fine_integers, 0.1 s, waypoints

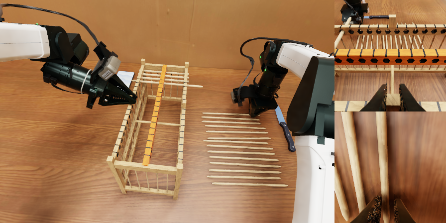R 486 -317 14, -1 -1 -100, 100 4 -1, 14. L 351 79 187, -3 -91 -41, -100 4 0, 12. Camera 23 -31 523, 66 3 -75, 7 -100 2
48643,-31672,1398,21762,22643,-151,1441,35123,7925,18690,14772,-15333,9593,1200

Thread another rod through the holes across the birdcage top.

48656,-31760,1499,21789,22669,-44,0,35176,7935,18091,14796,-15330,9431,0
